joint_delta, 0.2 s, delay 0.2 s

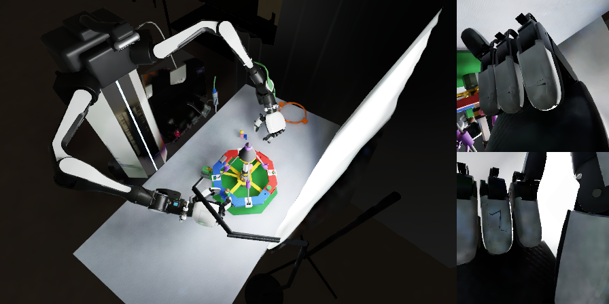R joints -34 -71 82 16 28 -11, 532 -31 140, -6 100 2, -100 -6 3, 33, tips 39 97 68, 40 40 73, 23 74 8, 39 72 -5, 53 72 -17. L joints 54 -53 89 53 -26 -20, 427 361 48, -29 -62 -73, 96 -13 -27, 43, tips 29 -107 73, 30 -38 76, 20 -74 9, 32 -73 -5, 47 -73 -20. Camera 792 -290 1024, -36 40 -84, 74 67 0

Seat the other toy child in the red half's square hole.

R500500500500500500506t500499500i500501500 L417608250616829394512t500499500i500502500r500500500
